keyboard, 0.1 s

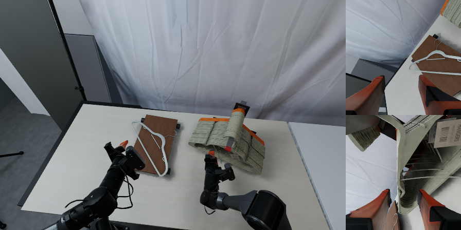R 213 793 428, 22 19 96, 38 89 -26, 44. L -150 602 353, 12 36 93, 55 76 -36, 50. Camera 946, 2 75 66, 100 -2 0

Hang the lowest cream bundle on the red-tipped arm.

esc
